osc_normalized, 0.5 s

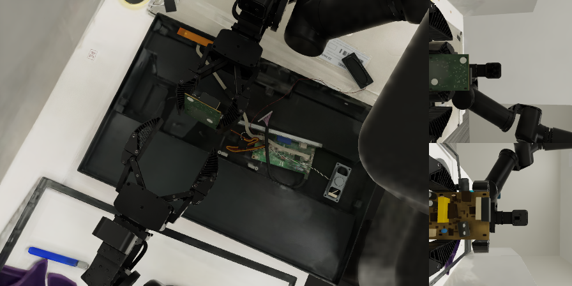R 281 -39 150, 4 99 14, 100 -4 0, 63. L 283 -1 192, -8 -100 0, -100 8 0, 88. Camera 178 127 980, 8 -16 -98, -91 -42 0

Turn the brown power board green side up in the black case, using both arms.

[0.000, 0.000, 0.000, 0.000, 0.000, 0.000, 0.58, -0.010, -0.150, 0.003, 0.000, 0.000, 0.000, -0.68]
